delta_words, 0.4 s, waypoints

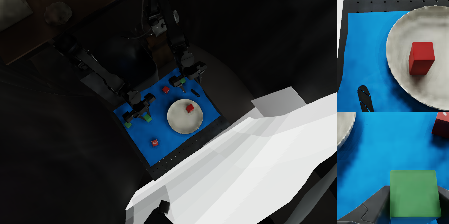R -111 969 151, 49 67 -55, -74 -1 -67, 25. L 119 892 292, 38 67 -64, -85 -1 -53, 86. Camera 1046, 0 98 18, 100 0 0

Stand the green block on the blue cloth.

R right 0 close 10 L left 18 down 73 near 57 tipaway 1
